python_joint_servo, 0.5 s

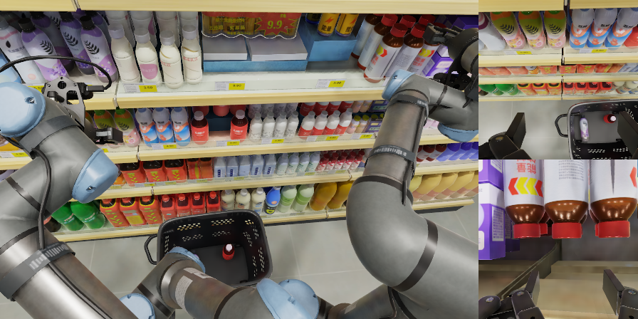R joints -127 -99 -83 -15 116 172, 563 -636 233, 95 -16 -25, 17 99 0, 63. L joints -44 -54 -110 -85 69 41, 376 265 48, 49 0 -87, 0 -100 0, 87. Camera -80 5 619, 55 -12 -82, -11 -99 7
right.servo_j([-2.210, -1.720, -1.446, -0.257, 2.017, 3.005])
right.gripper.move(0.063)
left.servo_j([-0.770, -0.935, -1.915, -1.483, 1.212, 0.719])
left.gripper.move(0.087)

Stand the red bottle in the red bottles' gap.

right.servo_j([-2.226, -1.691, -1.453, -0.280, 2.032, 3.000])
left.servo_j([-0.817, -1.007, -1.942, -1.429, 1.218, 0.763])
